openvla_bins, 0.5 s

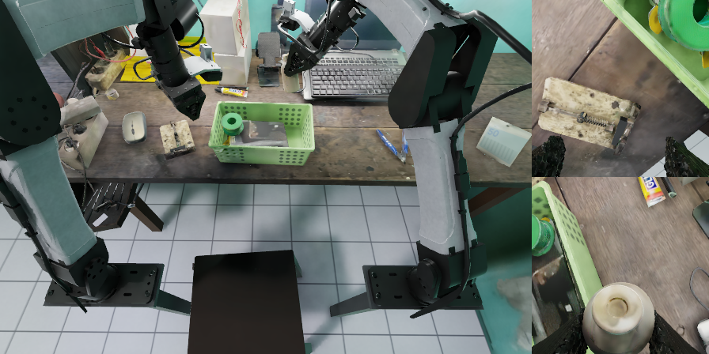R 64 -265 628, -55 37 75, 47 -61 64, 38. L -183 -163 604, 4 47 88, 62 68 -39, 62. Camera 551, 0 -52 -86

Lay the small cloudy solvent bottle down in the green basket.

127 153 111 103 180 152 0 85 128 135 141 96 64 168
